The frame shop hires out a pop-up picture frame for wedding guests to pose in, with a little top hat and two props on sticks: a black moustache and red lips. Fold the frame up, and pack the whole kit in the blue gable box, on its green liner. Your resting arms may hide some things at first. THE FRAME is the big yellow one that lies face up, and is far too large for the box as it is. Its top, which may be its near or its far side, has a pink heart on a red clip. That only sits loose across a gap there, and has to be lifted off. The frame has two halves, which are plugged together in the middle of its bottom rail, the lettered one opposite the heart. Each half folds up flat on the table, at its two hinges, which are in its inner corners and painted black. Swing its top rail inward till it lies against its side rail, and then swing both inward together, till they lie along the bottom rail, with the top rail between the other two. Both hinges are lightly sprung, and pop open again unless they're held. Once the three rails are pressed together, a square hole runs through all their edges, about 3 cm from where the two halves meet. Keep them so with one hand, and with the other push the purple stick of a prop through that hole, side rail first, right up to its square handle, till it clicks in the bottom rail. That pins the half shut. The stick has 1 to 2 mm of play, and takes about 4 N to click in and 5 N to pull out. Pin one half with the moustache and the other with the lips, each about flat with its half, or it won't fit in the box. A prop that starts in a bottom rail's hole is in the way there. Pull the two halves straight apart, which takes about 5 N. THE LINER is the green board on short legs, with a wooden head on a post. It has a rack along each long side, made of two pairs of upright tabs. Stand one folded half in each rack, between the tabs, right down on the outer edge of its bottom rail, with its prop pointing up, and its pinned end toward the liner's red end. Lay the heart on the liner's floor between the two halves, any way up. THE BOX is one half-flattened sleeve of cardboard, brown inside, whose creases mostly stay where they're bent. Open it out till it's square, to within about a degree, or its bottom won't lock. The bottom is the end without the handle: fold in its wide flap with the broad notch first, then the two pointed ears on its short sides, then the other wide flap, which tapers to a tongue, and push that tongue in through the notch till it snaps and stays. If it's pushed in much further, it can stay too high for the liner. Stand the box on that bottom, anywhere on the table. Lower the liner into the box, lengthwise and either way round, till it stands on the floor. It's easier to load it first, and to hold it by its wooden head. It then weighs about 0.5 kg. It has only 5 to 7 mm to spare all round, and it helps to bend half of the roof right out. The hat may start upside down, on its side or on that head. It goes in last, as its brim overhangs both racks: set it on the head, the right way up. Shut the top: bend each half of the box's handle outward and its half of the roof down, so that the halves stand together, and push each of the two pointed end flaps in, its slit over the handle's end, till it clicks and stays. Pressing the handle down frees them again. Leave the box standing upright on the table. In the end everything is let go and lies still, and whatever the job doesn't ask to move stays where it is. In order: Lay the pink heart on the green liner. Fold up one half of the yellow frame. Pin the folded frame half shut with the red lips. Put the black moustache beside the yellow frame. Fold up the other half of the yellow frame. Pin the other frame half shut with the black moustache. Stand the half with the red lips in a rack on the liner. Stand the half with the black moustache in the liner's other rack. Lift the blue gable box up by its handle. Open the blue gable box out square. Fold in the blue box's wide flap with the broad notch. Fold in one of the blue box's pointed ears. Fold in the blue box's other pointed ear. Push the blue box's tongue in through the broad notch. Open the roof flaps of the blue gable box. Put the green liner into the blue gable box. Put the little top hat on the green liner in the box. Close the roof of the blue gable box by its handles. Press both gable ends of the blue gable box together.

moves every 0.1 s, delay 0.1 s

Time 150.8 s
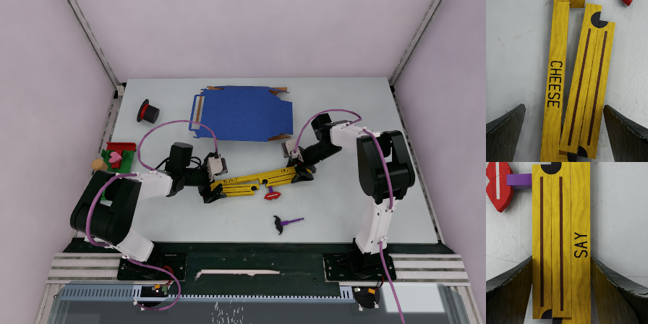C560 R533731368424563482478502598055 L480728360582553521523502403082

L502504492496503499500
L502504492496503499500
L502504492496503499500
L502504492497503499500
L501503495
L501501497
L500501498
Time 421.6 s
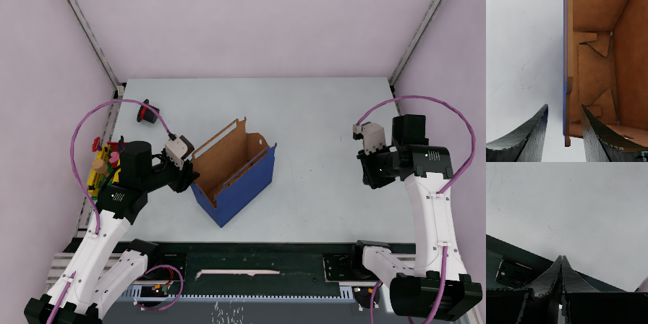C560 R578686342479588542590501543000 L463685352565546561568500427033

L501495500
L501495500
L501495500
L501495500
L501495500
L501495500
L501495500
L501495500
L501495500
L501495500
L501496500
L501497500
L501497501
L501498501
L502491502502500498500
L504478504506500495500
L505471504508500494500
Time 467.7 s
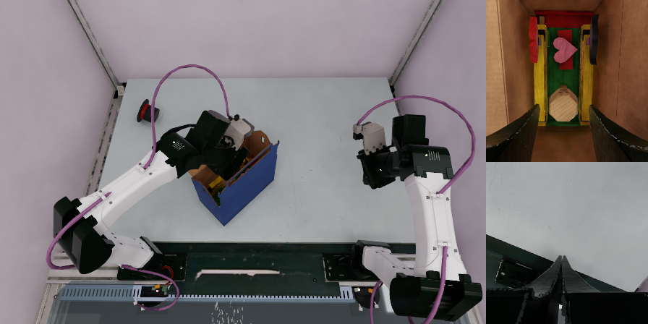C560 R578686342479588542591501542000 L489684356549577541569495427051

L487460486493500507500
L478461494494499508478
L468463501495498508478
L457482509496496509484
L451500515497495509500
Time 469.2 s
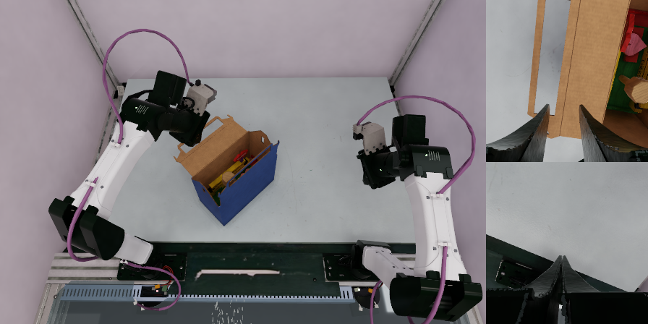C560 R578686342479588542591501542000 L460677376533580550580505440030

L471506516504499504500
L472508518504500504500
L465514522503498504500
L471514516501498504500
L473515518501499504500
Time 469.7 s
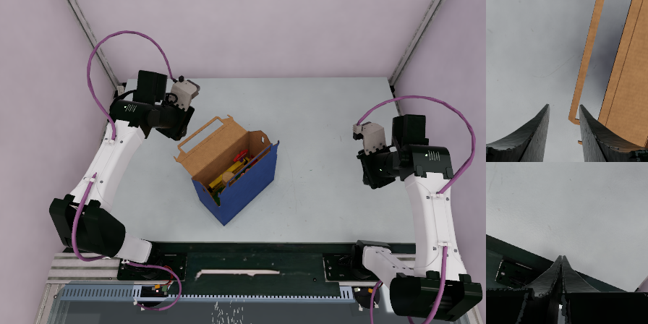C560 R578686342479588542591501542000 L449680384527577557584511446030

L473516519502499504500
L466518523502498504500
L471515517501498504500
L472515519501498504500
L472514520502499504500
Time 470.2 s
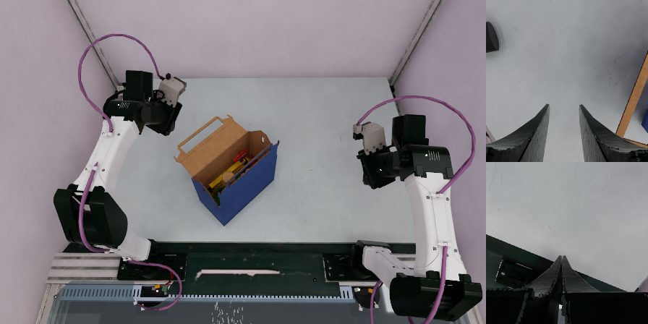C560 R578686342479588542591501542000 L439684392522576561586515451030

L466517524502498504500
L471516517501498504500
L472516517501498504500
L472515519502498504500
L465516524502497504500
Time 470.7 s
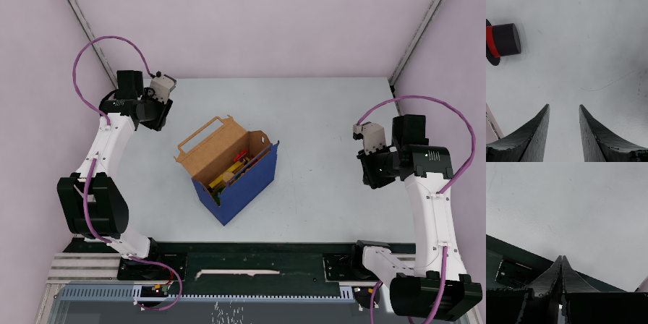C560 R578686342479588542591501542000 L429689401517573566587520455030

L470515518501497504500
L471514518501498504500
L471509521503498504500
L465511526504497504500
L470509520502497503500
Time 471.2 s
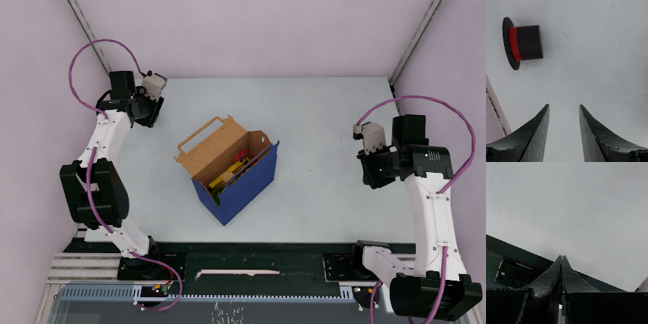C560 R578686342479588542591501542000 L418696409511572568589523461030

L470506523503497504500
L470501526505498504500
L466500530507497505500
L469502524505497504500
L474505519504497504500
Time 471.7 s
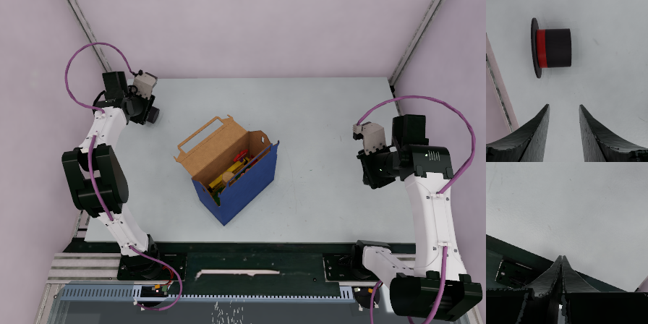C560 R578686342479588542591501542000 L408702417506570571591526467030

L479503518504498504500
L480501518504498504500
L480501516503498504500
L482499511502498503500
L486499508501498503500
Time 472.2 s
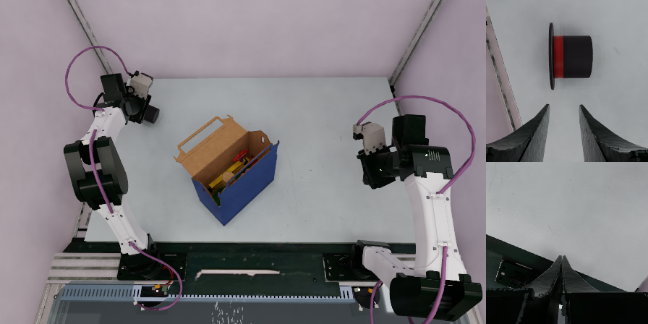C560 R578686342479588542591501542000 L404706422504568573591528470030

L488499507501499503500
L489501507501499503500
L489503506500499503500
L489502504
L489502503
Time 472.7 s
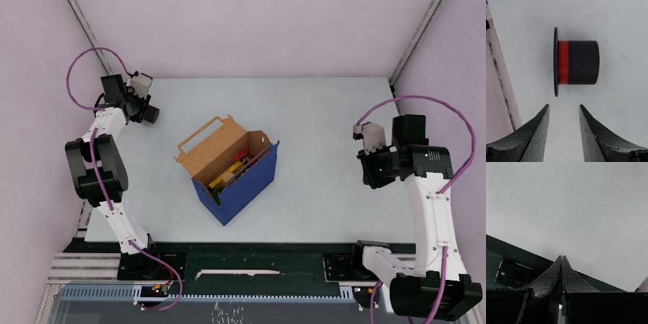C560 R578686342479588542591501542000 L403708424503567575591529470030

L490503503
L490501502
L490501501
L490499500
L490499499
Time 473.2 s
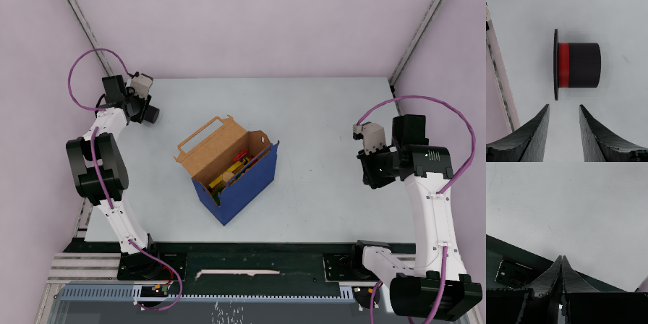C560 R578686342479588542591501542000 L403709425503566575591529471030

L491499499
L491499499499499502500
L490499499498499502500
L491500498498499502500
L491500498498499502500
L491500498498499502500
L491500498498499502500
L491500498498499502500
L491500498498499502500
L492500498498499502500
L495500498
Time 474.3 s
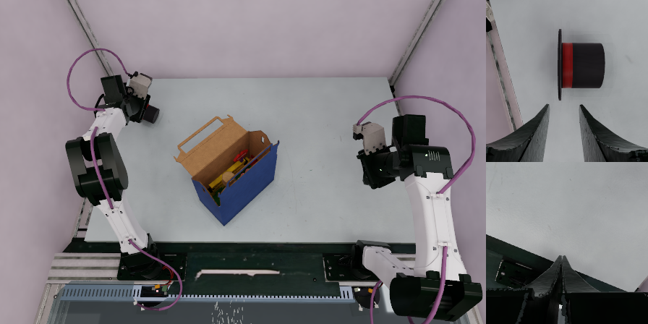C560 R578686342479588542591501542000 L401709426502566575591530471030

L497500498
L499500498
hold
hold
hold
hold
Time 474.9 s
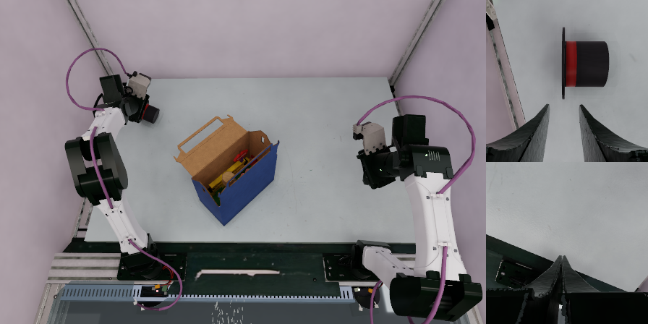C560 R578686342479588542591501542000 L400709425502566575591531471030

L499505504
L500509508
L500512511
L501510508
L502505508
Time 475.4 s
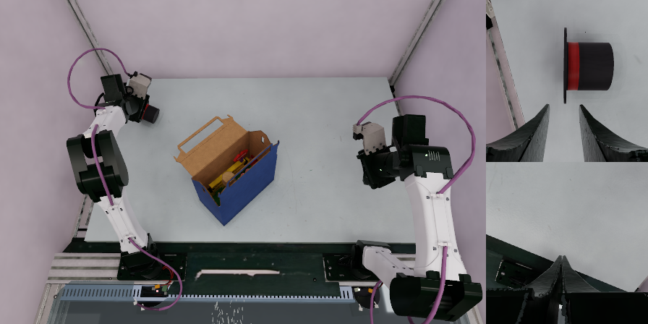C560 R578686342479588542591501542000 L399713427501568573591530471030

L503501509
L503500511
L504502510
L505503509
L505502510
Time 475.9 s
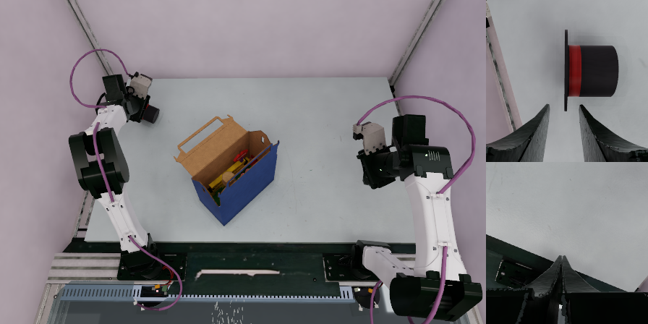C560 R578686342479588542591501542000 L399715429501569572591530471030

L505499510503500500500
L505497510504500500500
L506496508504500500500
L507496507503501500500
L507497506
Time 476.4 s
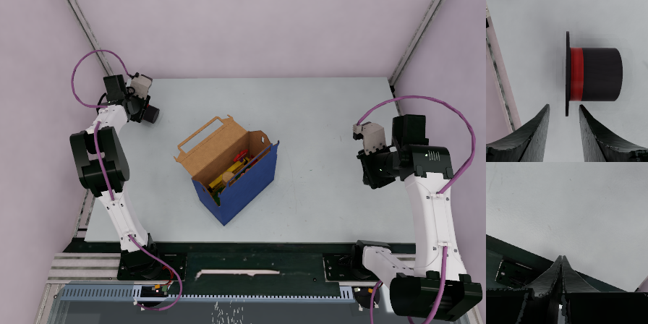C560 R578686342479588542591501542000 L398715430500568573591530471030

L507497506
L507497505
L507497505
L507498505
L507498505
L507497505
L507497505
L507497505
L507497504
L507498504
L507498504502501500494
L508498504502501500494
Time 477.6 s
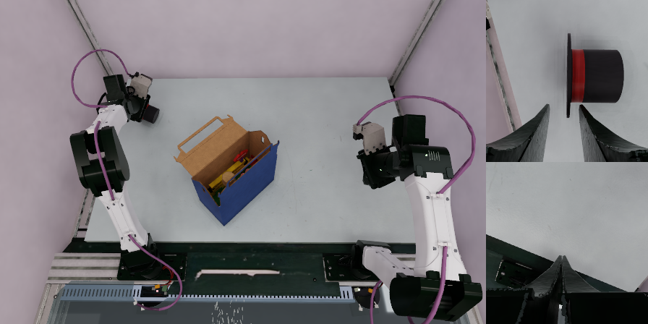C560 R578686342479588542591501542000 L398715430500568573591531471029

L507498504502501500488
L507498504502501500488
L507498504502500499488
L507498504502501499490
L507498504502501499492
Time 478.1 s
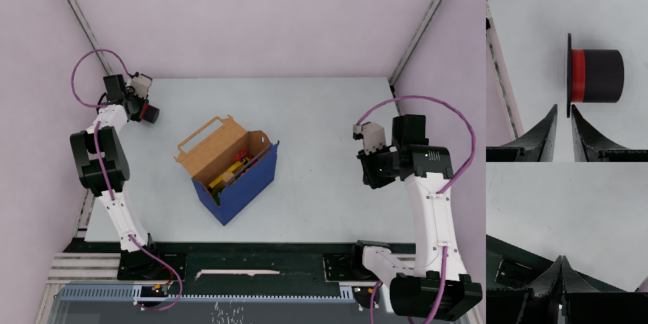C560 R578686342479588542591501542000 L398715430500568573591531472007

L507498504502501500494
L508498504502501499495
L508498504
L507498504
L508498504
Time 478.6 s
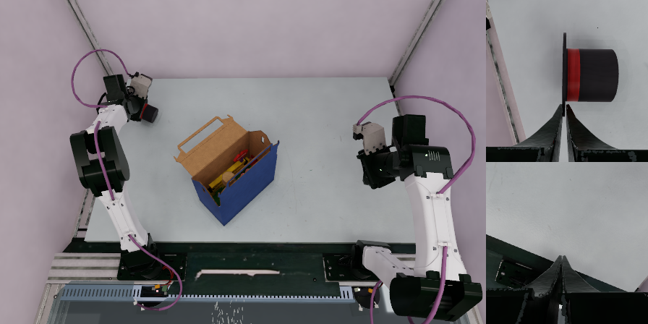C560 R578686342479588542591501542000 L398715431500568573591531472003

L508498504502501499504
L508498504
L508498504
L508498504
L508498504
L506498504
L504498503
L504499502
L503499501
L502500501
L502500501
L502500501
L502500501
L502500501
hold
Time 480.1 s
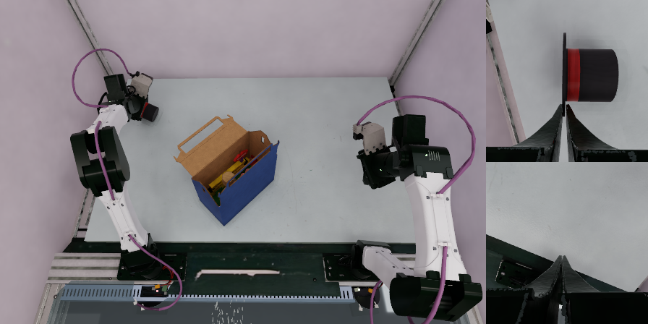C560 R578686342479588542591501542000 L399715431500567574591531472003

hold
hold
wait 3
L501480497500499499500
L501459496500499498500
L500454492503490486500
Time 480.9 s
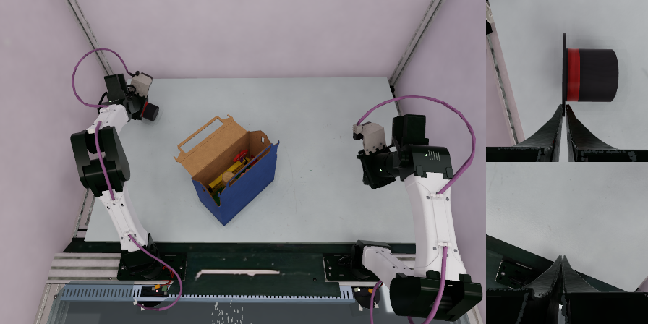C560 R578686342479588542591501542000 L399714431500568573591530472003

L499451491507482475500
L500460483510475465500
L497467477511471460500
L493476475511468457500
L493480479513468457500
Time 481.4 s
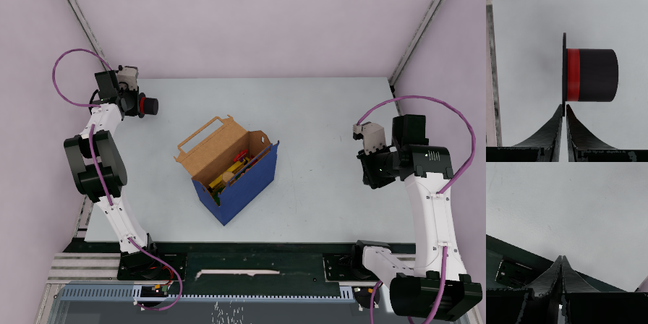C560 R578686342479588542591501542000 L399708425502563578600492504003

L495481484515468457500
L497482486516468457500
L496480489517467458500
L494479491518467458500
L492479493519466459500
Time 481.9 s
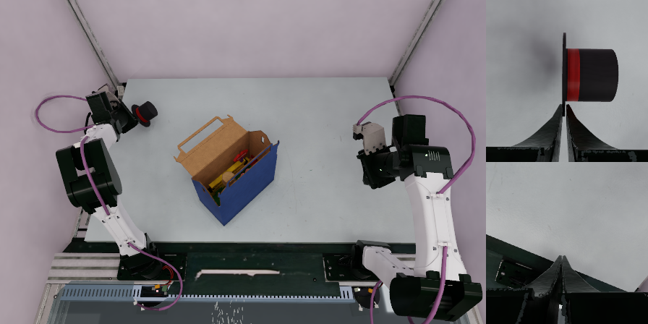C560 R578686342479588542591501542000 L399713418499556583578449535003

L491481495519466459500
L490483497519466459500
L488484498518465460500
L485485499518464460500
L483489500517463460500
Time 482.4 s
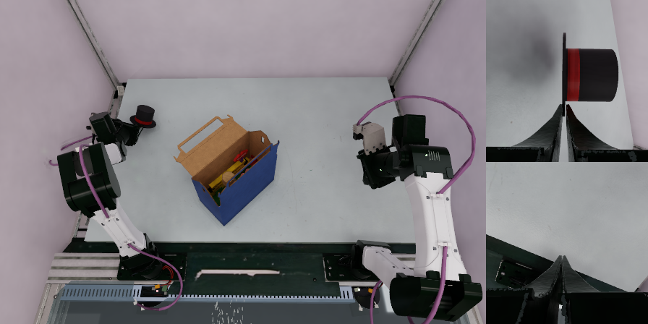C560 R578686342479588542591501542000 L400717414493549587526417549003

L483499501514470471500
L485512501511478481500
L488520501507486490500
L491521500505491496500
L492510501504494499500
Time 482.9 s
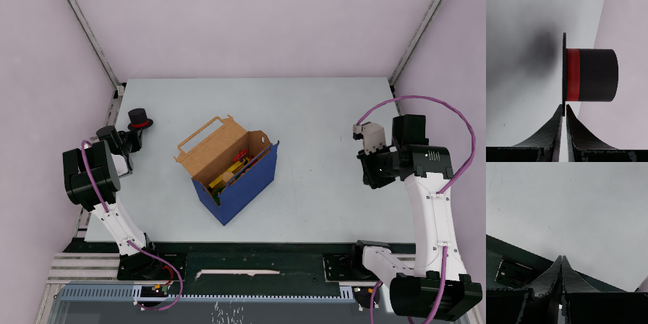C560 R578686342479588542591501542000 L397724413484545588490411544003

L492502502504496502500
L493501500502497502500
L494501499501497502500
L495500498501497502500
L495501498500497502500
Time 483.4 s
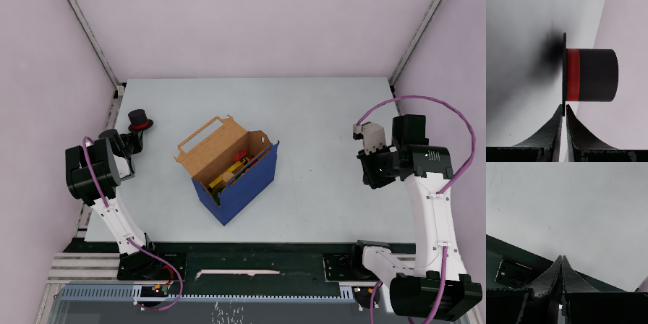C560 R578686342479588542591501542000 L397724414483542589489409540003

L495501498500497502500
L495502497499497502500
L495502497499497502500
L495502497499498502500
L495502497499498502500
L496502497499498502500
L496502497499498502500
L496502497499498502500
L496502497499498502500
L496502497499498502522
L496502497500498502522
L497502498500498502519
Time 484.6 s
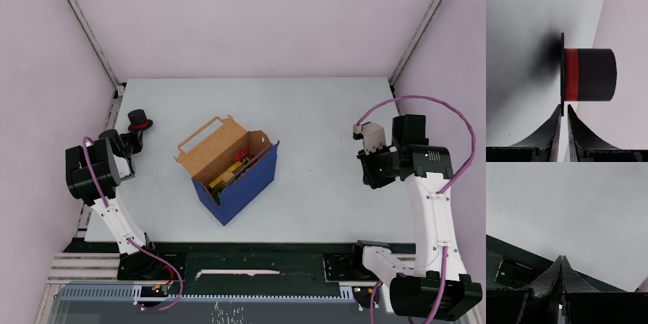C560 R578686342479588542591501542000 L396725414482542589489409540023

L497501499
L497500500
hold
L499501499
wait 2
L502495486498502503500
L505488473496504505500
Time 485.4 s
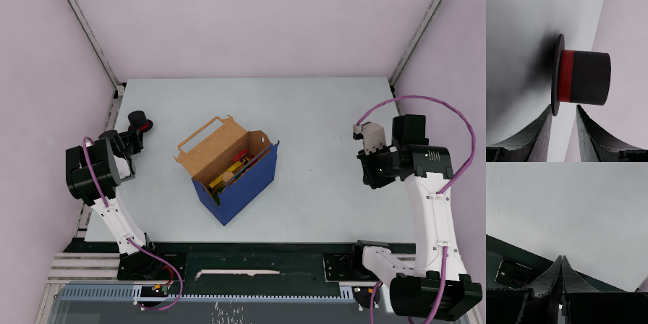C560 R578686342479588542591501542000 L396725413481541589489409540024

L505486473497504505500
L502475482496508509500
L500475491494513512500
L501484494489517514540
L500483498487519516540
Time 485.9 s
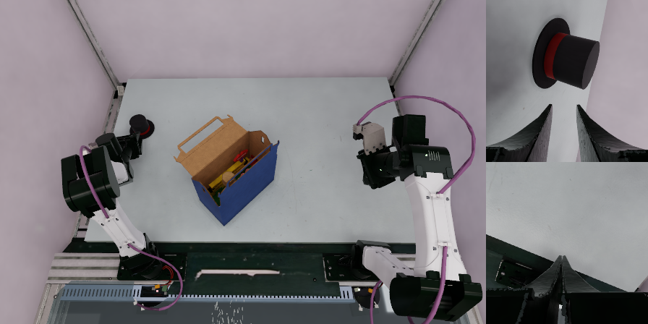C560 R578686342479588542591501542000 L398722406483546587501412547035

L500483504487521517540
L501485505486522517520
L501488505485522517516
L501491504484521516506
L501495503483521516500
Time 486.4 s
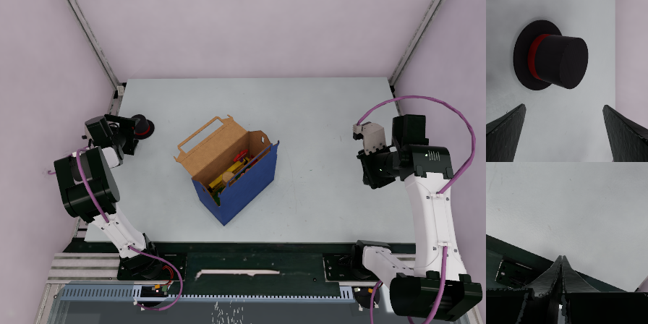C560 R578686342479588542591501542000 L397715411491555583529422555081

L503500502482521516500
L505507502481522515500
L507511501480522515500
L506510501480522515500
L506508501481522515500
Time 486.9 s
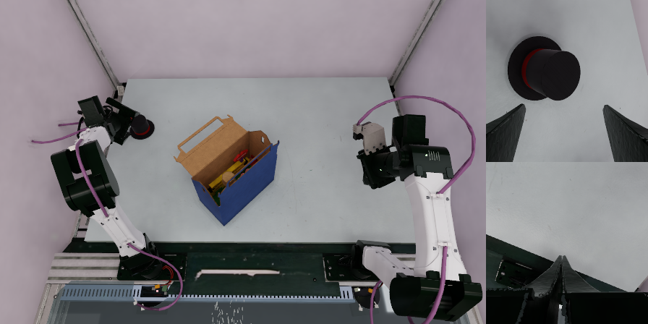C560 R578686342479588542591501542000 L395713417496566575556439556081

L503506500481521516500
L502505499481520516500
L501506499480520516500
L501506498480520516500
L501506497480520516500
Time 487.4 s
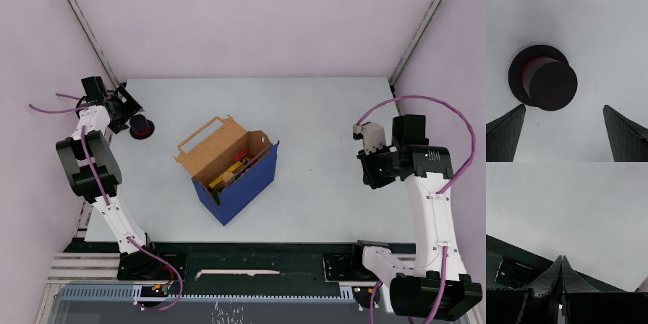C560 R578686342479588542591501542000 L396712423499576565578460549081

L500506495480519516500
L500505494480518515500
L500505493481517514500
L500505491483515512500
L500505489484513511500
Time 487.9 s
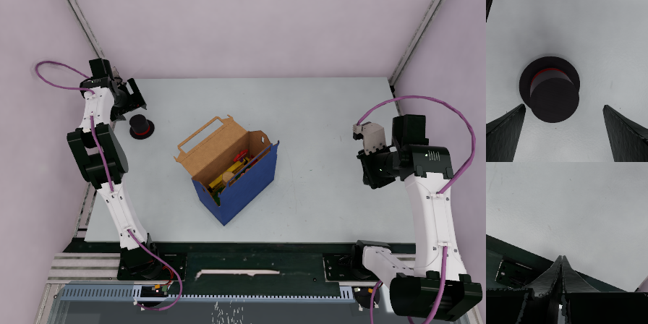C560 R578686342479588542591501542000 L396712428495585552592484535081

L499504489485512510500
L499502490487511509500
L499502490488509507500
L500502488489507505500
L501502488491505503500
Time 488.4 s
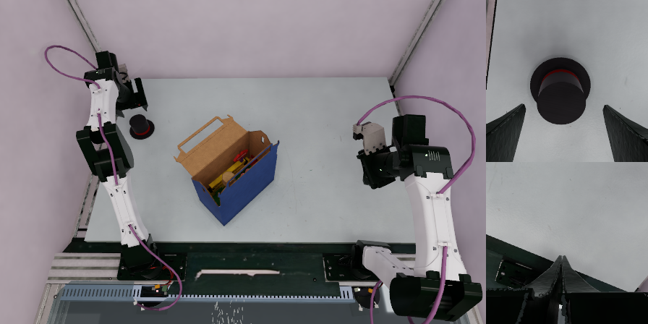C560 R578686342479588542591501542000 L395712429492589546596495526081

L501502488492503502500
L502501488493502501500
L502500491495502501500
L502501491496502500500
L502501492496502500500
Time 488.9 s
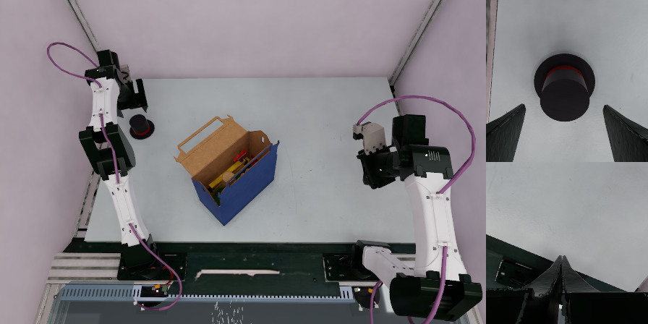C560 R578686342479588542591501542000 L395713428491590543597498524081

L502501492496501500500
L502501492496501500500
L502501492496501500500
L502501492496501500500
L502501492496501499500
L502501492496501499500
L502500493497501499500
L502500495
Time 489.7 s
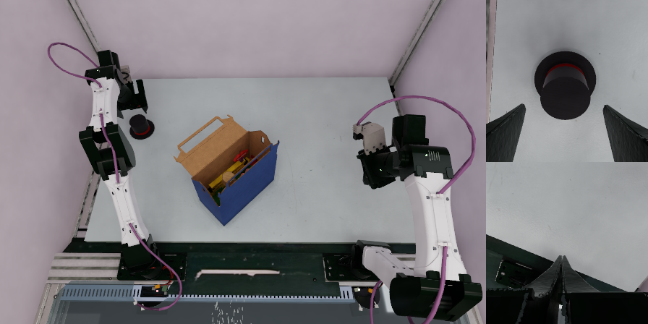C560 R578686342479588542591501542000 L395713427491591541597499524081

L502499496
L502500495
L502500495
L502500495
L503500496
L503499496
L502499496
L502499495
L502499496
L502499496
L502499496
L502499496
L502499496
L502499496
L502499496
L502499498
L501498499
hold
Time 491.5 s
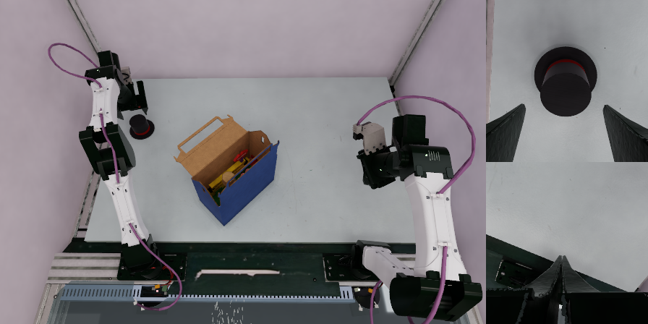C560 R578686342479588542591501542000 L395713426491591540597499524081

L500498500
L500498500
L500498501
L500498501
L501506501
L500512502
L500517502
L500514503
L499506506503500501500
L499502507504500501500
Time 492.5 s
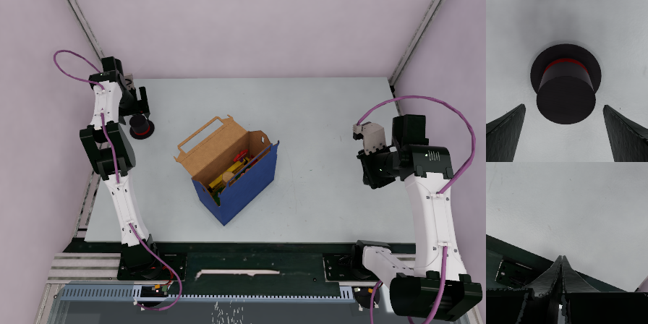C560 R578686342479588542591501542000 L396720424492593536597499524081

L498500508504500501500
L499503506504500501500
L500505505503500501500
L500506504
L500501505503500501500
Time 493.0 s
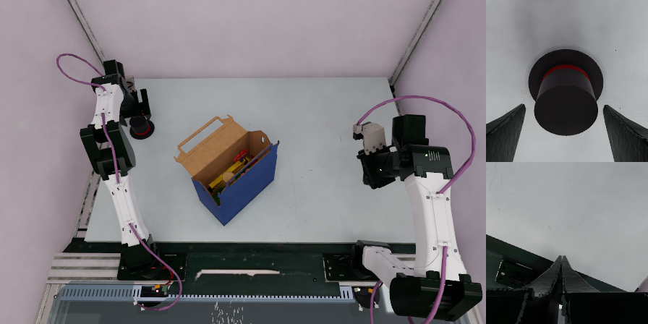C560 R578686342479588542591501542000 L396723424492593537597499523081

L499498506504500501500
L499498504503500501500
L499497503503500500495
L499495503503500501495
L500495503503500501495
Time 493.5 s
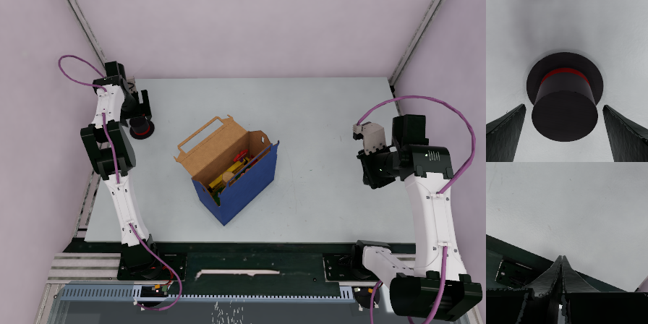C560 R578686342479588542591501542000 L396724425492592537597499523078

L500494503503500501490
L499493503503500500495
L499492504503500501490
L500492504503500501490
L500492504503500501495
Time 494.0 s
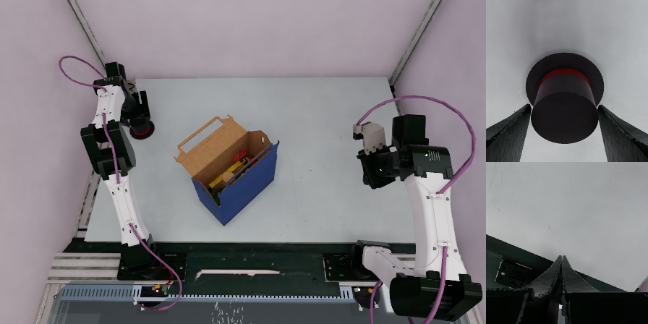C560 R578686342479588542591501542000 L396725425492592537597499523064

L499492504503500501490
L499492504503500500490
L499492504503500501495
L499492504503500501495
L500492504503500501495
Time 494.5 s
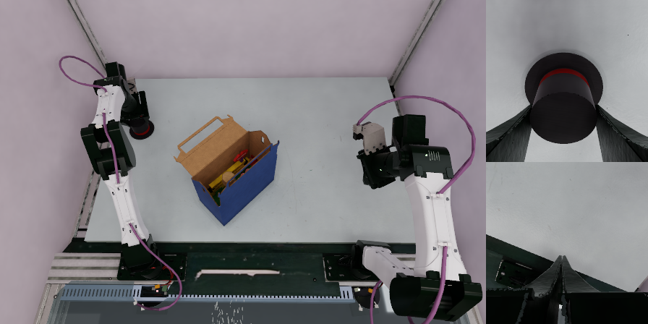C560 R578686342479588542591501542000 L396725425492592537597499523062

L499492504503500500505
L499492504503500500500
L499492504503500501500
L500492504503500501500
L499492504503500501500
L499492504503500501500
L499492504503500501500
L499492504503500500500
L499492504503500501500
L499492504503500501500
L500492504503500501500
L499492504503500500500
L501469502506502501500
L503445500509504502500
L509423496512508503500
L507426497512507503500
L512415496515511503500
L517416492515513503500
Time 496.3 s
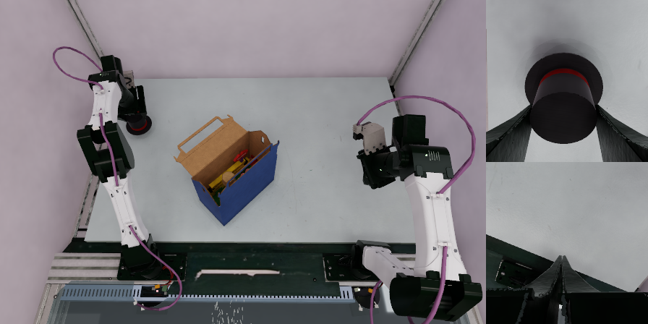C560 R578686342479588542591501542000 L397708424492589545599501516062

L521416487514516503500
L524412484514517503500
L519431487511513502500
L518430487511513502500
L519429486511514503500
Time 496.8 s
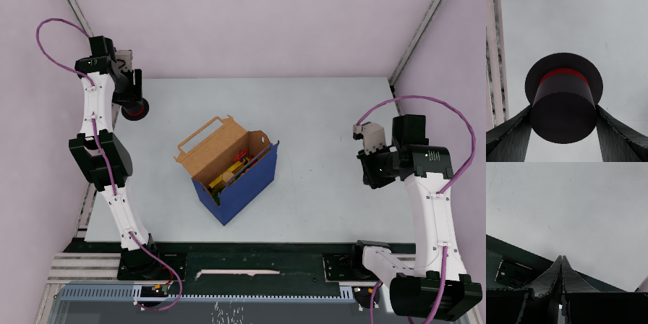C560 R578686342479588542591501542000 L404687420496583555600503501062

L523421482512516503500
L518433484511513502500
L526435475510513502500
L535441467508515501500
L543452463505515501500
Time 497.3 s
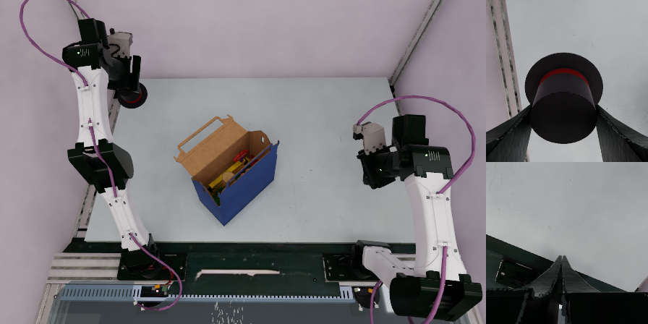C560 R578686342479588542591501542000 L410669415502579561599508487062

L546459463505515500500
L544468462504513499500
L530480471502509498500
L529487474500508498500
L529492475499508498500
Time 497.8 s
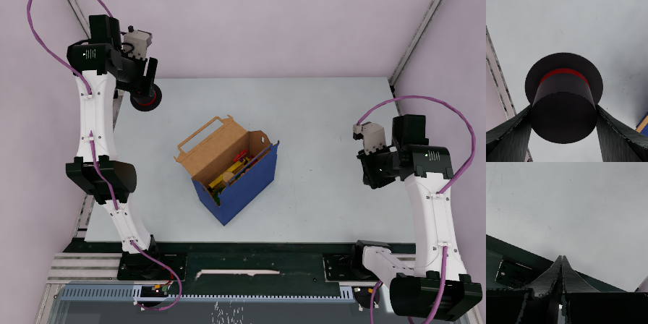C560 R578686342479588542591501542000 L426660404511579560595508471062

L535495469497510498500
L530491473499508498500
L530486472501508498500
L530487471500508498500
L534491467498509498500
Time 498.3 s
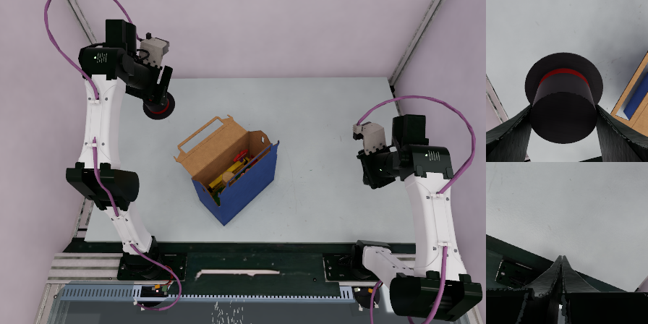C560 R578686342479588542591501542000 L436660395517582555592507462062

L527492473499507498500
L529494472498507498500
L528494470498506498500
L532495467497507498500
L526494472498505498500
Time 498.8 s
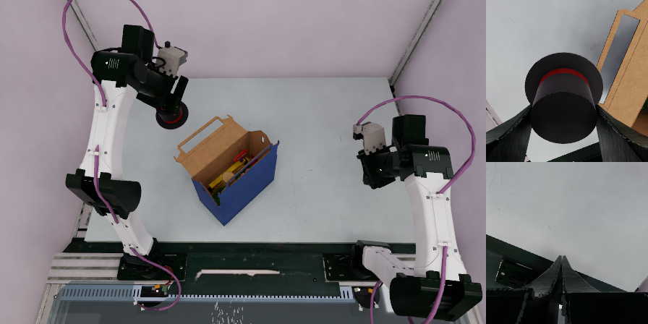C560 R578686342479588542591501542000 L449660386524584548586505449062

L525497472498505499500
L525501472498504499500
L528506468497505499500
L523502475498503499500
L523504478500503499500
